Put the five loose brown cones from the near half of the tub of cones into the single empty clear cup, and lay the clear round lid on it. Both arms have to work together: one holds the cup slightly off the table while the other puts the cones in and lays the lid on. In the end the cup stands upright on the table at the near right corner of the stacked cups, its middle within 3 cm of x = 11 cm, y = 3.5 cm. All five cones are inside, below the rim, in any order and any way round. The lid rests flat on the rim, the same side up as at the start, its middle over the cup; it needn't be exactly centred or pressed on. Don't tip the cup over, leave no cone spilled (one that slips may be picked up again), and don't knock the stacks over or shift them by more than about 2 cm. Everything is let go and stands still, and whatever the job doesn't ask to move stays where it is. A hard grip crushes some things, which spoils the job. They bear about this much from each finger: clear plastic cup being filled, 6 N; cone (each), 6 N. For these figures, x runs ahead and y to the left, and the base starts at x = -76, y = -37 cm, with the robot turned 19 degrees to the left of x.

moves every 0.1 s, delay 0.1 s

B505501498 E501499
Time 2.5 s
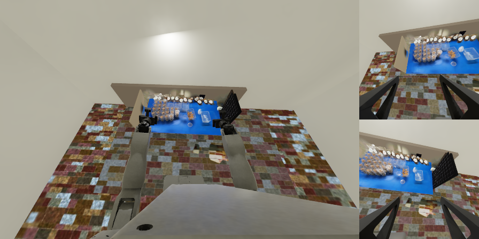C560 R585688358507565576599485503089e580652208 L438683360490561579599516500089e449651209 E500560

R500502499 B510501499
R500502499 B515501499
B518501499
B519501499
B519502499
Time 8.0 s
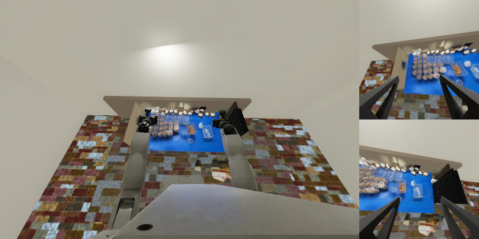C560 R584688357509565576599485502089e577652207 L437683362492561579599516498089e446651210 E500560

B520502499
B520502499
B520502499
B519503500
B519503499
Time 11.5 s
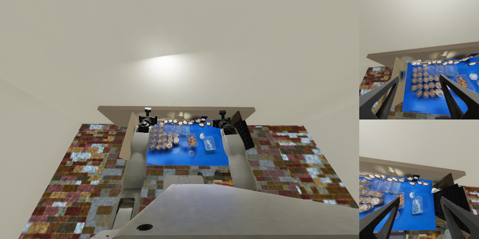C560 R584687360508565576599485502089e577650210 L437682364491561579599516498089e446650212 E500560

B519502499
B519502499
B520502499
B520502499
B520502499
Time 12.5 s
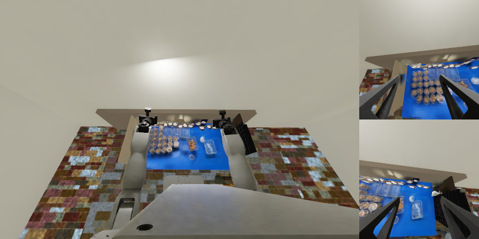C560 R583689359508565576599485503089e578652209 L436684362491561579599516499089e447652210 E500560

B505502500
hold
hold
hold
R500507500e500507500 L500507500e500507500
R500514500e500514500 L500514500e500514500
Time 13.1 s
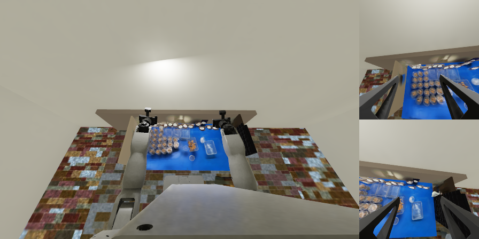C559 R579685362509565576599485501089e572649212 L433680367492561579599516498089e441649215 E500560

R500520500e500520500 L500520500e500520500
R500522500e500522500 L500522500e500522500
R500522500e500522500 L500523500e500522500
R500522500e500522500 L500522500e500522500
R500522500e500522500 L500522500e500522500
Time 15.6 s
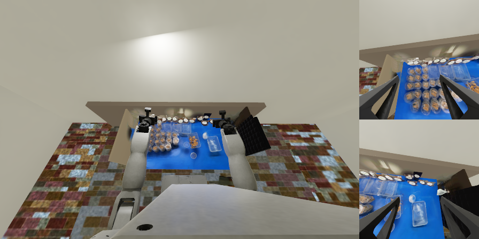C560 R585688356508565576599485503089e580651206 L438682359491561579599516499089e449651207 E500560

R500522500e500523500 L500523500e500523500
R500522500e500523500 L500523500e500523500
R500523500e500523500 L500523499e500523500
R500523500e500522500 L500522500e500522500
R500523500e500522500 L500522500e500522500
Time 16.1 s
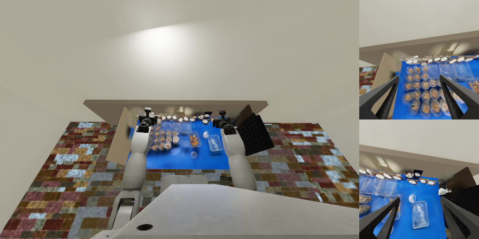C560 R590688357509565576599485502089e584651208 L444683362491561579599516498089e453651210 E500560

R500522500e500522500 L500522500e500522500
R500522500e500523500 L500523500e500523500
R500522500e500523500 L500523500e500523500
R500523500e500523500 L501523500e500523500
R500523500e500522500 L500522500e500522500
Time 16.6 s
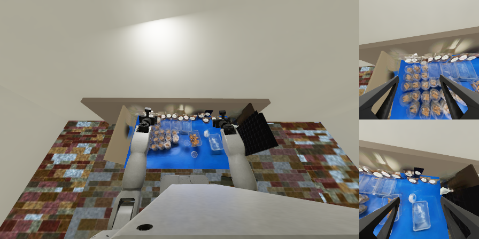C560 R585687359509565576599485502089e578651210 L438682364492561579599516498089e447650212 E500560

R499523500e500522500 L500522500e500522500
R500522500e500522500 L500522500e500522500
R500522500e500522500 L500523500e500522500
R500522500e500523500 L500523500e500523500
R500523500e500523500 L500522500e500523500
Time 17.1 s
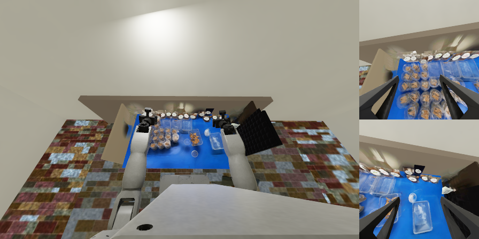C560 R584688361508565576599485503089e579652211 L437683364491561579599516499089e448652212 E500560

R500523500e500523500 L500522500e500523500
R500523500e500522500 L500523500e500522500
R500522500e500522500 L500523500e500522500
R500522500e500522500 L500522500e500522500
R500522500e500522500 L500522500e500522500
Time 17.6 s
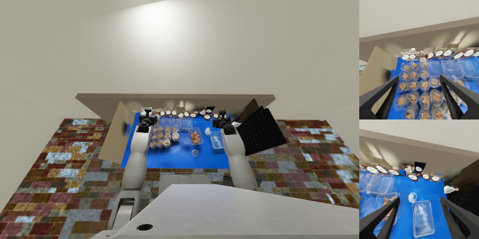C559 R579686356508565576599485502089e573649206 L433681360491561579599516499089e442649209 E500560

R500523500e500523500 L500523500e500523500
R500523500e500523500 L500523500e500523500
R500522500e500523500 L500523500e500523500
R500522500e500522500 L500522500e500522500
R500522500e500522500 L500522500e500522500
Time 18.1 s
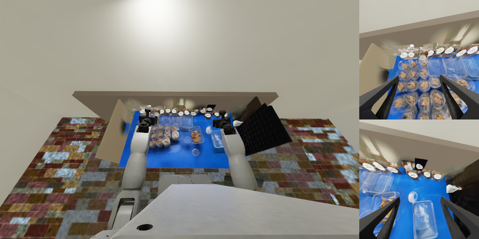C559 R586687362508565576599485503089e580651212 L439682365491561579599516499089e449650213 E500560

R500523500e500522500 L500522500e500522500
R500523500e500523500 L500522500e500523500
R500522500e500523500 L500523500e500523500
R500516500e500517500 L500517500e500516500
R500511500e500510500 L500511500e500510500
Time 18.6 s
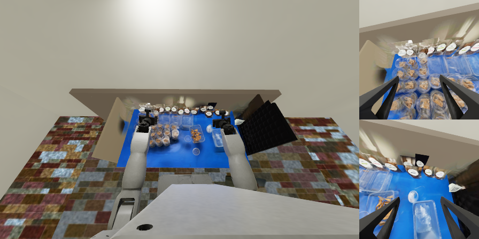C560 R584686359509565576599485502089e577649209 L437681363492561579599516498089e446649212 E500560

R500506500e500506500 L500506500e500506500
R500504501e500505500 L500505499e500505500
R500504500e500506500 L500504500e500506500
R500505500e500507500 L499504500e500507500
R500505500e500507500 L500505500e500507500
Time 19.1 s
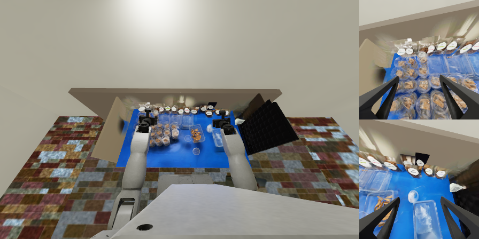C560 R586687359507565576599485504089e583650209 L439682360490561578599516501089e452650208 E500560

R500504500e500505500 L500504500e500505500
R500504500e500505500 L500504500e500505500
R500504500e500506500 L500504500e500506500
R500504500e500507500 L500504500e499507500
R500505500e500507500 L500505500e499507500
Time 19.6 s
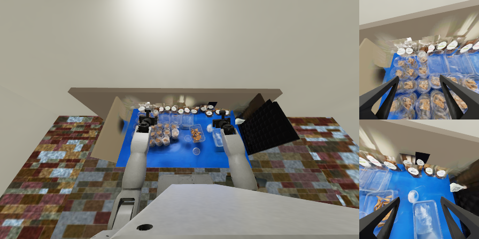C560 R586687359507565576599485504089e583650209 L439682360490561578599516501089e452650208 E500560

R500505500e500506500 L500504500e500506500
R500504500e500506500 L500504500e500506500
R499504500e500507500 L500504500e500506500
R499504500e500505500 L500504500e500505500
R500502500e500503500 L500502500e500503500
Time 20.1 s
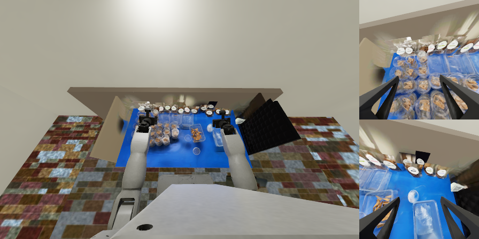C560 R581687356508565576599485502089e575650206 L434682360491561579599516499089e444650208 E500560

Re500502500 Le500502500
Re500502500 Le500502500
Re500502500 Le500502500
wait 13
R496504498498496499460 L508502495500502499476
R493507496496491497460 L516502489501503499476
R491509493493486495460 L532504478502506498489
R493510492491483493466 L547507468502509496500
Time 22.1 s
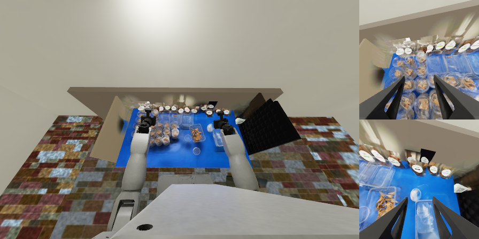C560 R577689355502568573598484512046e580649207 L437680358493560580599515497064e444650205 E500560

R494509493491481493482 L557508460501512495500
R495509494492481493495 L559508457502512495500
R496509494492482492500 L558506457503512495500
R494511493491481492500 L558507457502512495500
R493511494491481493500 L558507457502512495500
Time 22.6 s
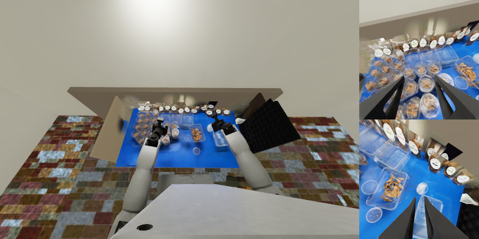C560 R568694349486580559586480548019e600644212 L466682340514556582597508478065e446648187 E500560

R496509496491482492500 L559506458503512495500
R497508497492482492500 L558514460503513495500
R495507497492482493500 L557523463503515494500
R495508498492482493500 L549539472503514495500
R494508499492481493500 L541553480503512496500
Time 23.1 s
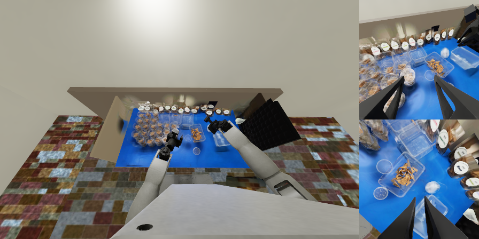C560 R560701343478590537562484577019e615636225 L497687321539547579589500455065e447645176 E500560

R494506500493481493500 L529565492503509497500
R494505501493482494500e506488532 L521567504504507498500
R493506500493482494500e501490531 L511569514504506498500
R490509498492481494500 L508566519504506498500
R493504501495489497500 L504541515503503499500
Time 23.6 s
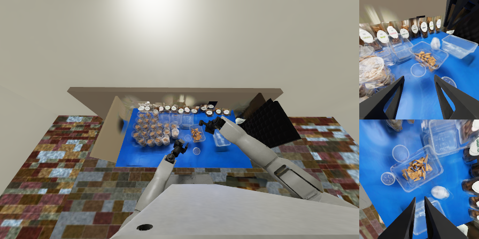C560 R554706338479597513530494595019e620629240 L509719318553540575582499442065e449648185 E500560

R496503505496490496500 L505533512502503499500
R493507500494485495500 L507536512503504497500
R488512496491480494500 L505541508501503499500
R485508501492481495500 L502526511502501499500
R487508504493481496500 L504514509
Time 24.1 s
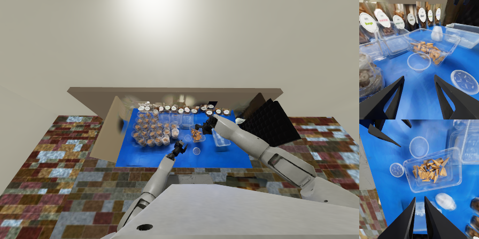C560 R550711334487599494502507600019e616626252 L510738323558536573579500438065e454650201 E500560

R488510502492481496500 L504512505501501499500
R489517500493484495500 L504508503
R487522499494487496500 L503507502
R486533499497492499500 L503504502
R488543498 L503502501
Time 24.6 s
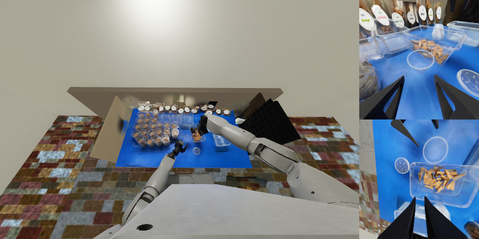C560 R544719333498598479475519595019e606625263 L511743325558535573578500438065e456651207 E500560

R494541496 L502501501
R497535493 L502501500
R499524497 L502501500
R500517499 L502501500
R500511500 L502501500
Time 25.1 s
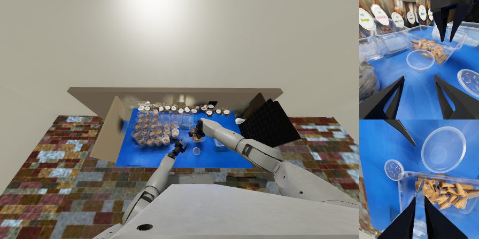C560 R542735331499598478474521594019e595629264 L511743325559535573578500438065e457651208 E500560

R499508500
R499506501
R499505501
R500504500
R500502500
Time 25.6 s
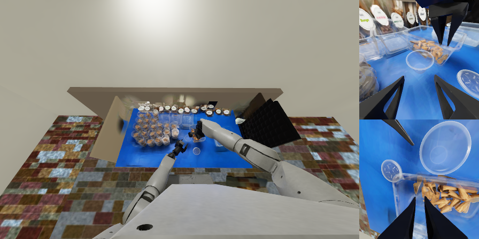C560 R542738331499598478474521594019e593630264 L511743325559534573578500437065e457651208 E500560

R500502501
R500502501
R500502501
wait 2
R499509501 L503502504
R499516502 L506504507
R497519502500499500500 L513505514
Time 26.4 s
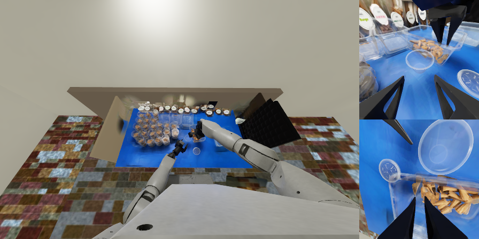C560 R542740332499598479474520594019e591630264 L512744325559535573578499437065e458650210 E500560

R495519501 L517506520
R496515501 L515504519
R497511501 L512502516
R499508502 L506502510
R500506502 L503505505
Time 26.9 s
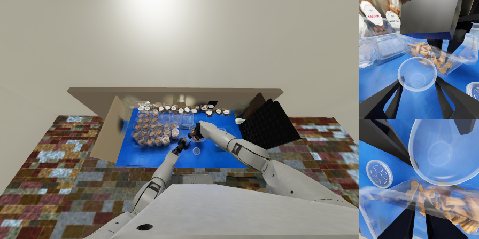C560 R541747332498598478473520594019e584632265 L519745332560534573578499437065e463650219 E500560

R500504501 L502503504
R500503501 L500503503e496500507
R500502501500499500491 L500501503500501500488e495501505
R500501501500499500491 L497501503500501500488
R500501500500500499495 L493502503500499501494
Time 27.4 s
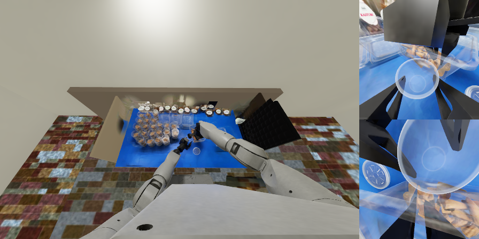C560 R541749333498598479473520594014e582632266 L522746333561534572577498436058e464649222 E500560

L495502501
L496502500
L497502500
R500495500 L498498499
R500488500 L498494499
